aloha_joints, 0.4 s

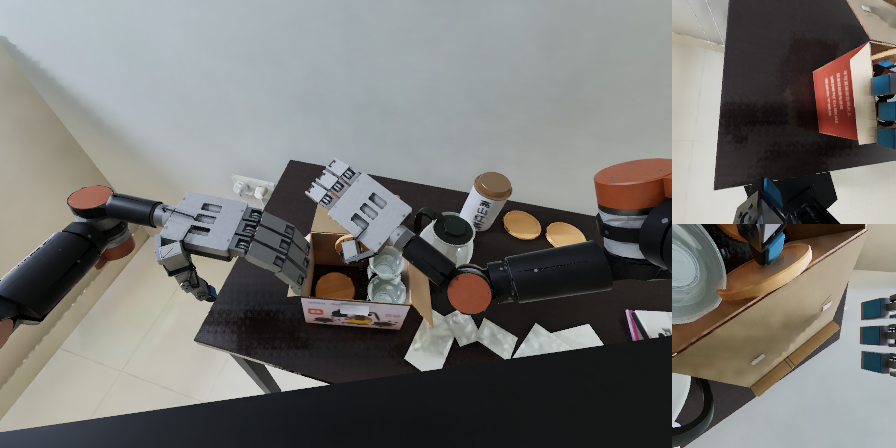R joints -36 86 -17 -71 114 -53 -75, 548 -86 125, 42 -17 -89, -91 -14 -40, 115, tips -104 -38 148, -144 -175 141, -115 -192 138, -89 -212 135. L joints -137 -84 -56 38 -113 -92 -77, 440 140 132, -1 -1 -100, 21 -98 1, 136, tips -103 40 146, -152 198 131, -124 217 129, -89 225 132. Torso joints 505. Base. Head -8 52. Camera 129 -9 682, 61 -8 -79, -13 -99 0
[-2.386, -1.458, -0.972, 0.668, -1.978, -1.606, -1.350, 0.94, -0.103, 0.040, 0.146, -0.152, 0.198, 0.131, -0.124, 0.217, 0.129, -0.089, 0.225, 0.132, -0.625, 1.502, -0.299, -1.246, 1.988, -0.919, -1.314, 0.81, -0.104, -0.038, 0.148, -0.144, -0.175, 0.141, -0.115, -0.192, 0.138, -0.089, -0.212, 0.135, 0.505, 0.000, 0.000, 0.000, -0.139, 0.905]

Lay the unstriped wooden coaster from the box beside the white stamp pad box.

[-2.386, -1.458, -0.972, 0.668, -1.978, -1.606, -1.350, 0.93, -0.103, 0.040, 0.146, -0.152, 0.198, 0.132, -0.124, 0.218, 0.129, -0.089, 0.224, 0.132, -0.634, 1.503, -0.291, -1.278, 2.012, -0.956, -1.370, 0.65, -0.103, -0.044, 0.147, -0.132, -0.158, 0.144, -0.104, -0.174, 0.142, -0.078, -0.194, 0.139, 0.505, 0.000, 0.000, -0.001, -0.137, 0.904]
